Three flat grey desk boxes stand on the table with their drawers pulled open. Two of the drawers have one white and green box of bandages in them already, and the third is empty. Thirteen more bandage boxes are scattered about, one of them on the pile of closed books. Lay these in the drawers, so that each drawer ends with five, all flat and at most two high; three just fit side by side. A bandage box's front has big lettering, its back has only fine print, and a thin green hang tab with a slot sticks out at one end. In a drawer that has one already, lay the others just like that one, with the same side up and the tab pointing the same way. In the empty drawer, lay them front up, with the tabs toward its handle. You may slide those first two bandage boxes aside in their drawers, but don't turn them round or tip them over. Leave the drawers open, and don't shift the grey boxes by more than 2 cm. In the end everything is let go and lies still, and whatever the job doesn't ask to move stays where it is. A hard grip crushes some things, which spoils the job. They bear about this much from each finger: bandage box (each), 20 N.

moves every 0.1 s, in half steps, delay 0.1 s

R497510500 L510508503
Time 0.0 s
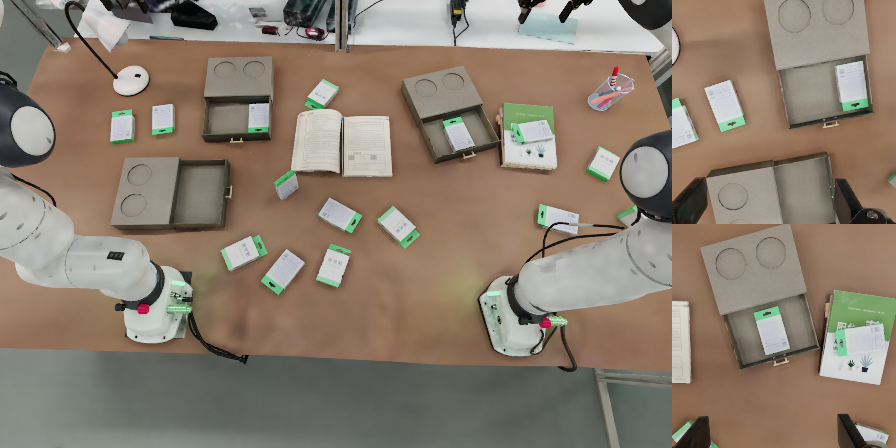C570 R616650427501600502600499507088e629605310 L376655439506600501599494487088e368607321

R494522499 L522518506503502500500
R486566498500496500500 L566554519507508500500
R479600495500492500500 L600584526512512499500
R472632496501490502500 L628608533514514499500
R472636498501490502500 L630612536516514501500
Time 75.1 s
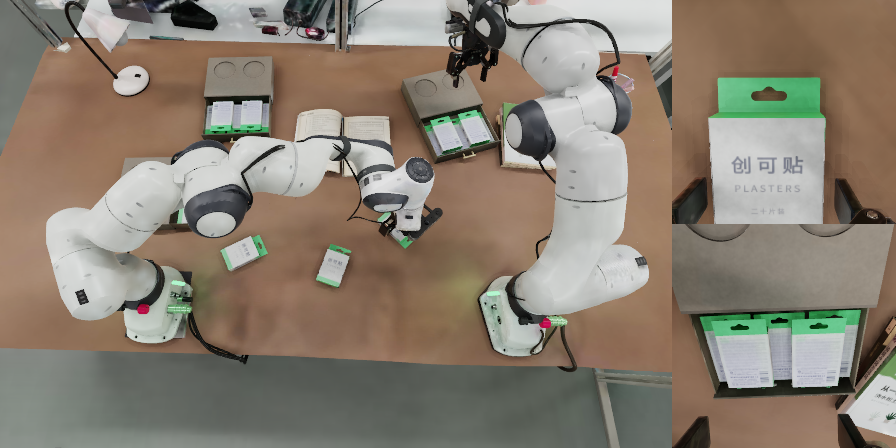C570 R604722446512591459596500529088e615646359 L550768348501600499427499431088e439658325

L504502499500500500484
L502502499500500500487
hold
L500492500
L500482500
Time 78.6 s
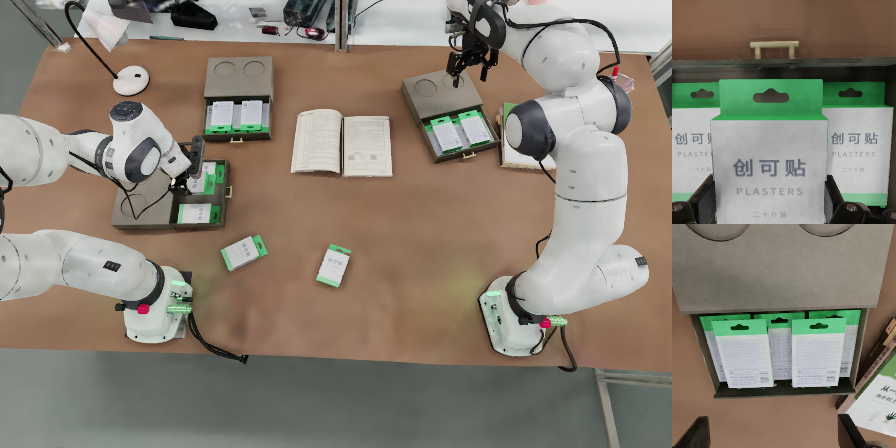C570 R604722446512591459596500529088e615646359 L387748372501600500503500400072e367601290

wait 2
L500506500
L502512499
L502532499
L502546499
L501546502
L500534503
L500524503
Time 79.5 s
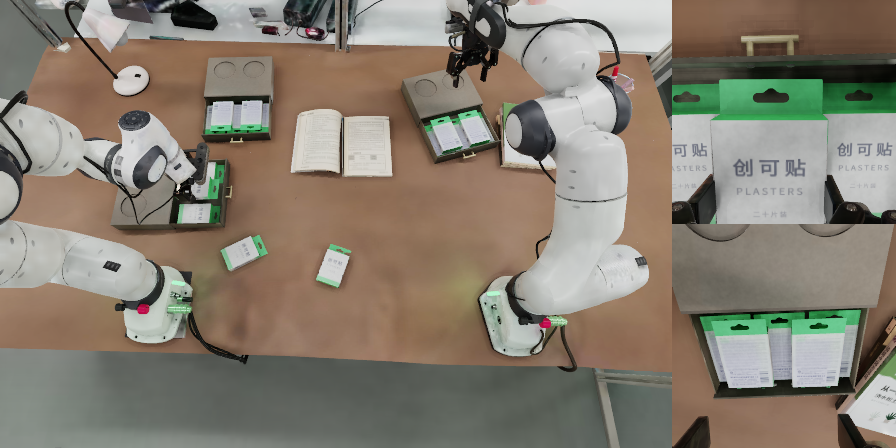C570 R604722446512591459596500529088e615646359 L387757371502600500503500400072e369602300

L498524501
L498526501
L500526503
L500518503
L500510503
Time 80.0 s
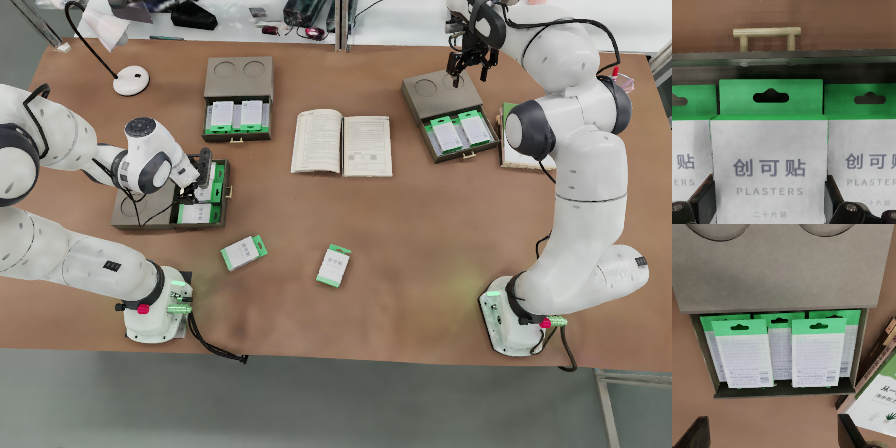C570 R604722446512591459596500529088e615646359 L388763371501600500503500400072e371603307

L498502501500500500507
L498500501500500500507
L498490501500500500505
L498478501
L503442500
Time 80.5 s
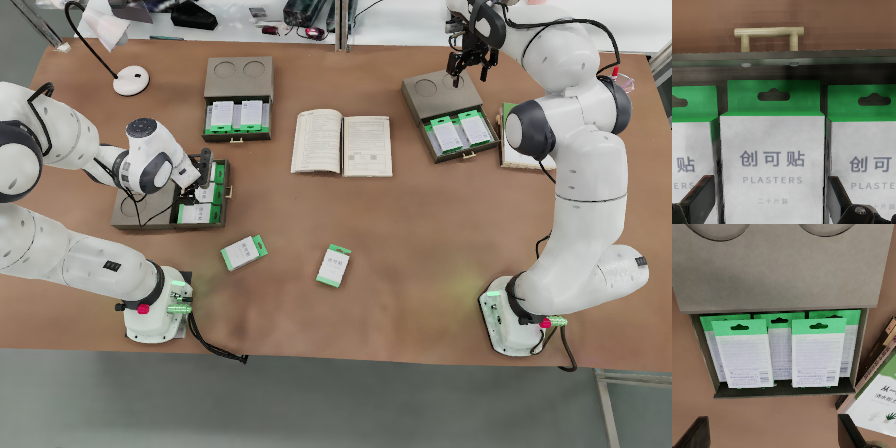C570 R604722446512591459596500529088e615646359 L388762372501600500503500400079e370603305

L509414499
L549418499498492504509
L583440501498486507509
L612478495498482511506
L611494483498478511500
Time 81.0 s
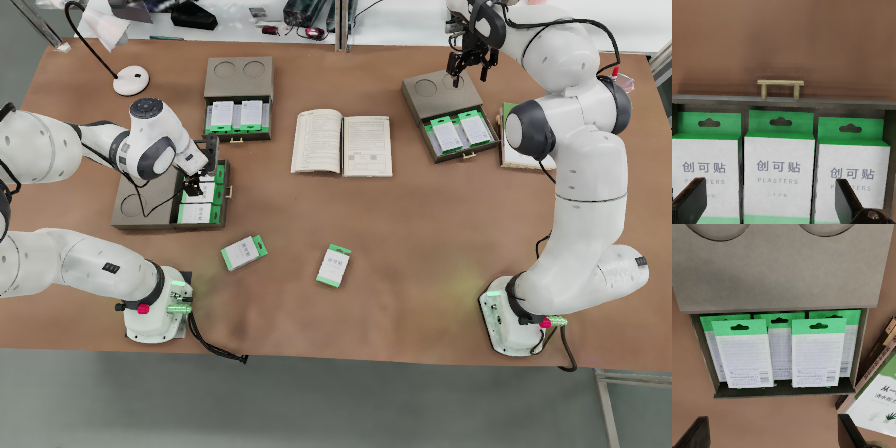C570 R604722446512591459596500529088e615646359 L403745372497600500512500401088e369601290

L598504458497478512500
L587502443497478512500
L566498417497476512500
L556498400498476511500
L537498371495478511500
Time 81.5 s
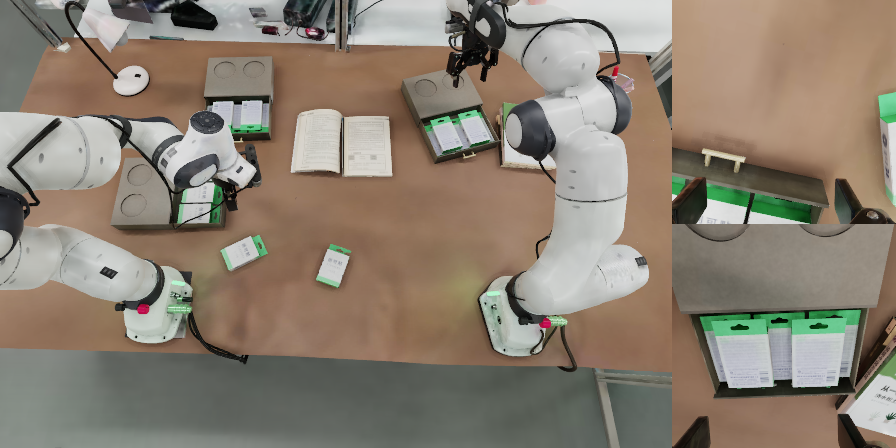C570 R604722446512591459596500529088e615646359 L424746354487599495532500405088e373602288

L525498355495478511500
L508498355496480508500
L501498366498484507500
L495498419498490504500
L498500464
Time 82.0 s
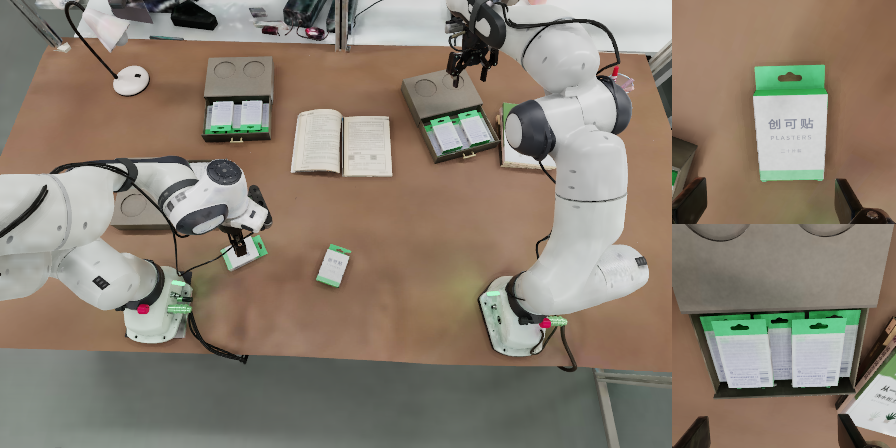C570 R604722446512591459596500529088e615646359 L427745321480598490546500411088e368603275

hold
hold
hold
hold
L504512502
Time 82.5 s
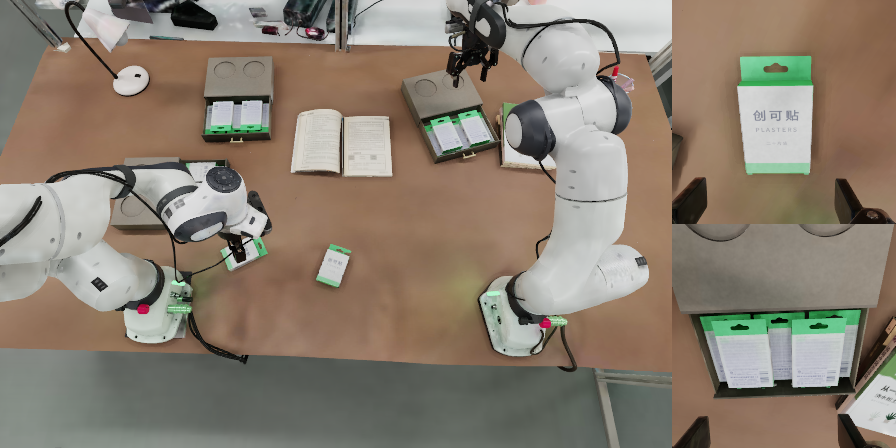C570 R604722446512591459596500529088e615646359 L427745321480597490546500411088e368603276

L509524506
L510560507500498500500
L509586509
L501584504
L494562502
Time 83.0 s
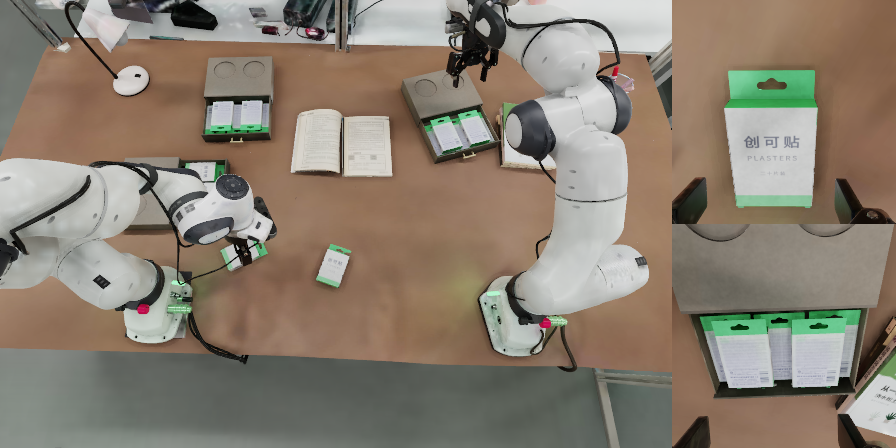C570 R604722446512591459596500529088e615646359 L428761321481597488547499412088e378602288

L491534501
L493526498
L497518500
L498512501
L501504502500498500484
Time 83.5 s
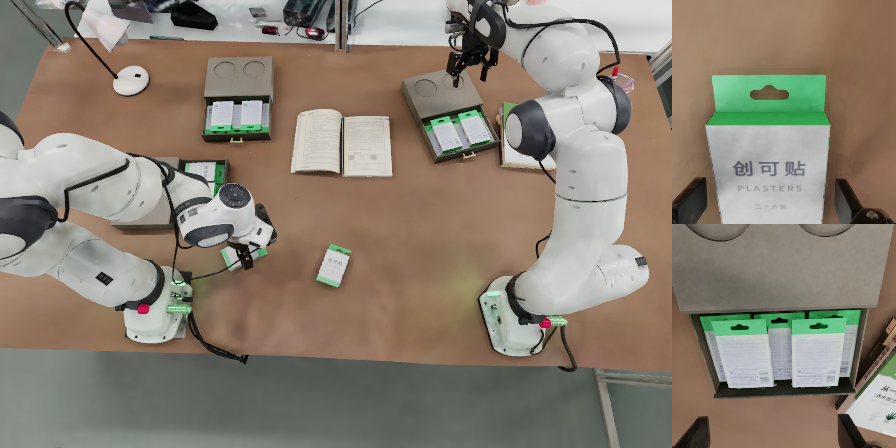C570 R604722446512591459596500529088e615646359 L427767321480597489547499412088e385603299

L501502502500498500484
L501500502500500500487
hold
L498490501
L500480500
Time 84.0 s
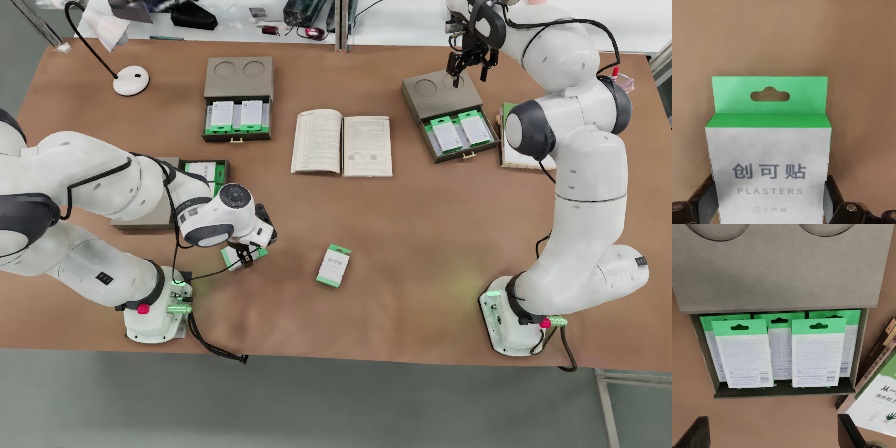C570 R604722446512591459596500529088e615646359 L427767321481597489548499412072e383603296

L500442507
L501410509
L506400555500508500500
L508414596500514500500
L499458634498518501500
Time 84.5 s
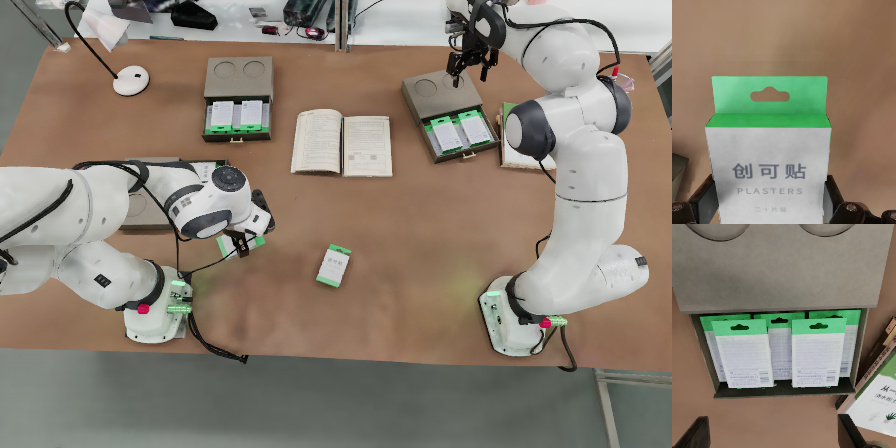C570 R604722446512591459596500529088e615646359 L428747332481598491543500410072e374602283

L487486638498522501500
L469502614500522503500
L455500597501522502500
L430498566501524502500
L414500545500524500500
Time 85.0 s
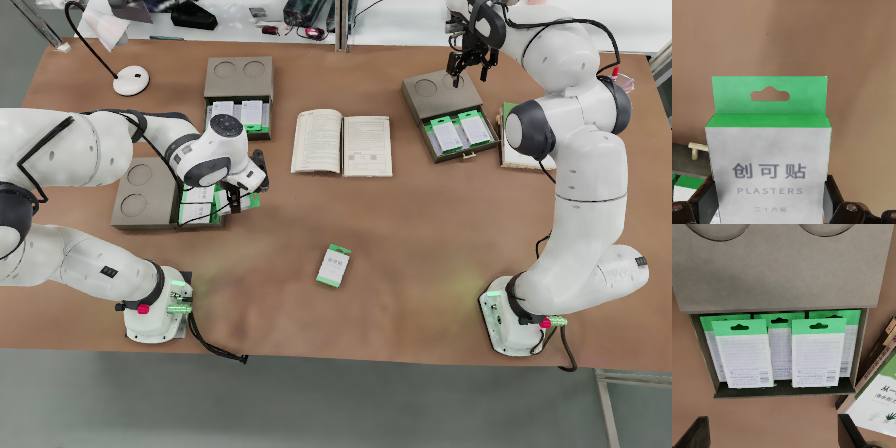C570 R604722446512591459596500529088e615646359 L419746360478597494523500403072e376602292

L387500518502522499500
L373496499502522499500
L380502479502520499500
L401506476502516499500
L447510485502508499500
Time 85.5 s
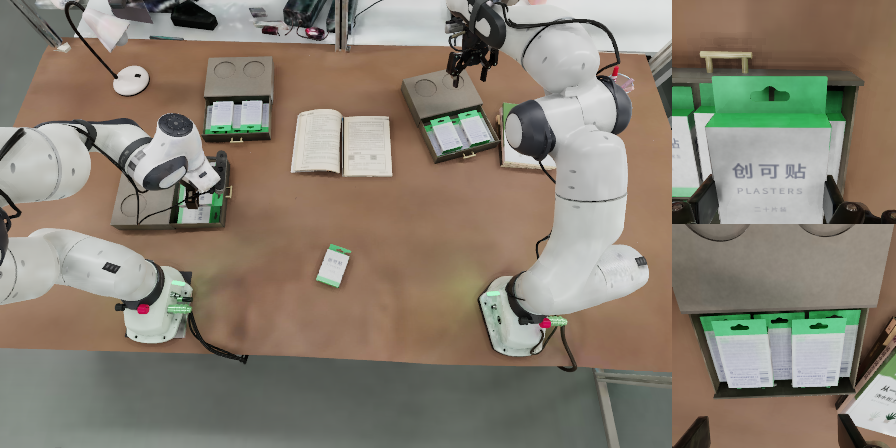C570 R604722446512591459596500529088e615646359 L390747359478597498504499400072e370602282

L478508497
L500504503
hold
hold
hold
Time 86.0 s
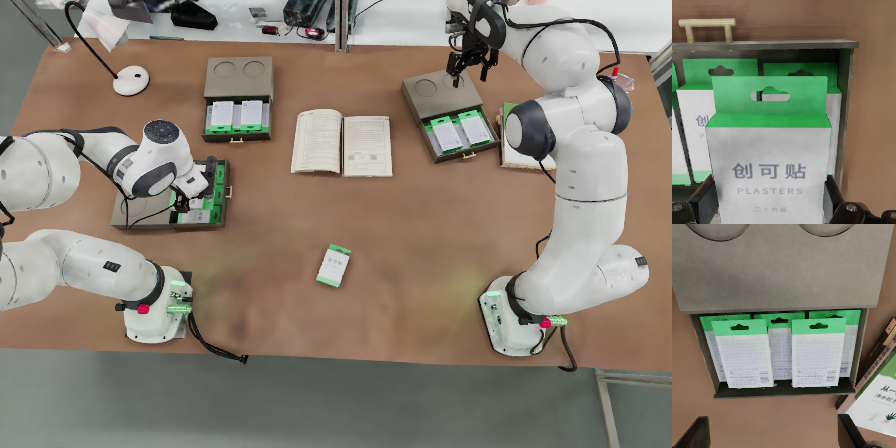C570 R604722446512591459596500529088e615646359 L387748359478598499504500400072e368602279

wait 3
L500506500
L500512500
L500534497
L502552499
L502552499
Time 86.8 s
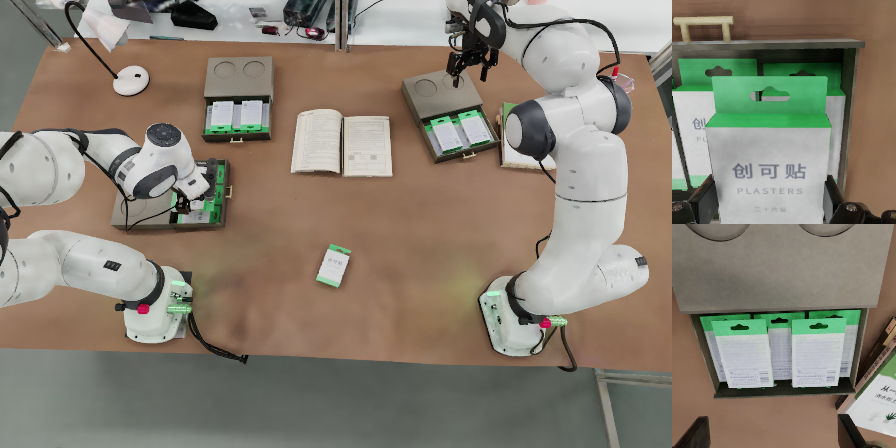C570 R604722446512591459596500529088e615646359 L387753358478598499504500400072e370602285

L501538502
L500522503
L501522502
L501516502
L501510502
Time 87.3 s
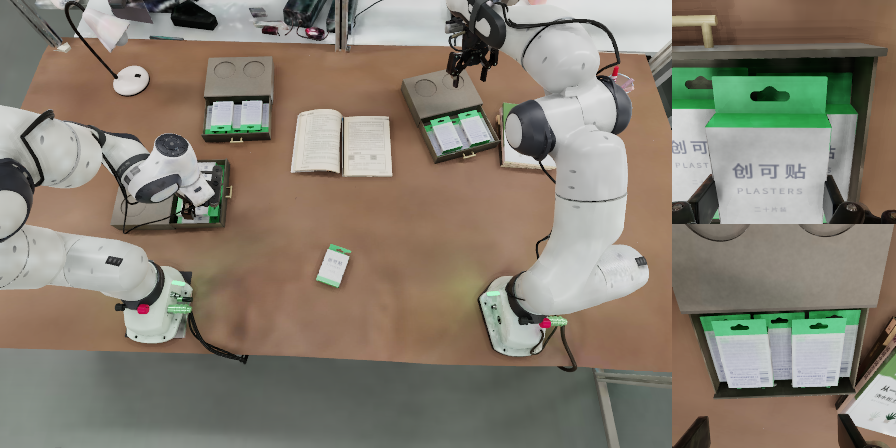C570 R604722446512591459596500529088e615646359 L387761358478598499504500400072e373602296

L500502500500500503507
L500502500500500503507
L500492500500500500505
L500480500
L510444490500496500500
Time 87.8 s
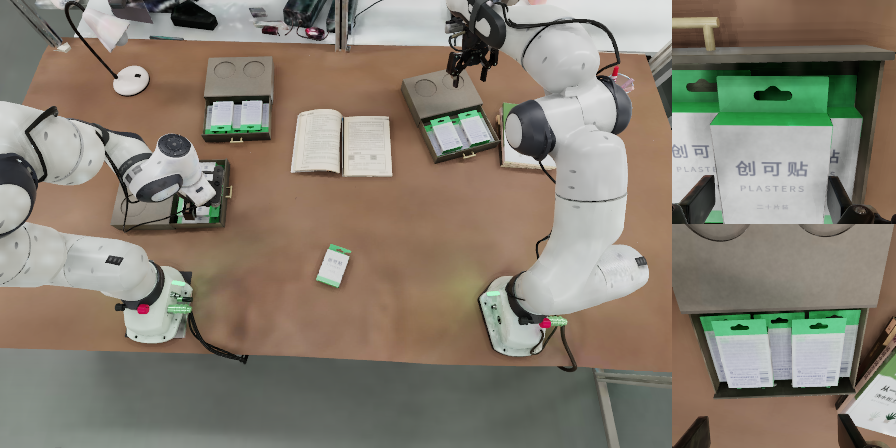C570 R604722446512591459596500529088e615646359 L387759359478598499504500400079e372602294

L523418483500492500500
L567428463499482496509
L597456446497470492509
L626490435497464492507
L633496438500462493500
